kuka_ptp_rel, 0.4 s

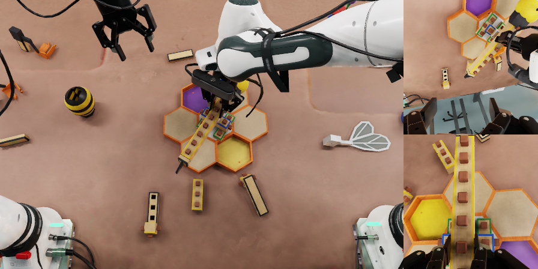R joints 26 28 25 -106 13 124 -107, 335 -15 130, -38 17 -91, 52 85 -5, 32. L joints -14 8 -13 -99 -29 84 -25, 385 186 360, -56 -31 -77, 12 -95 30, 76. Camera -89 19 1042, 36 1 -93, 0 -100 -2

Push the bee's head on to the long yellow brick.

R: PTP_REL {A1 -0.03, A2 0.14, A3 -0.01, A4 -0.06, A5 -0.05, A6 0.25, A7 -0.07}
R: GRIP(0.0)
L: GRIP(75.9)
